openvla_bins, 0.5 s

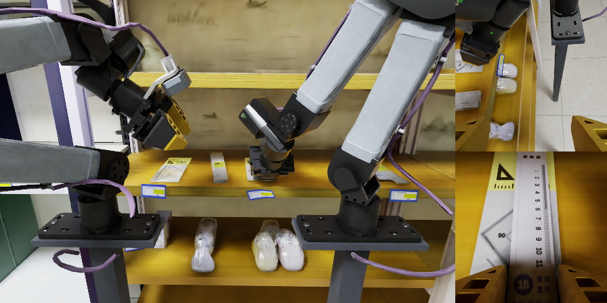R 102 50 696, -1 39 92, 100 2 1, 34. L -83 -31 489, 79 55 28, 2 43 -90, 56. Camera 282, 0 -95 -31

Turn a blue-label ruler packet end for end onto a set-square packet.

128 128 128 129 129 128 83 128 128 128 128 128 128 158
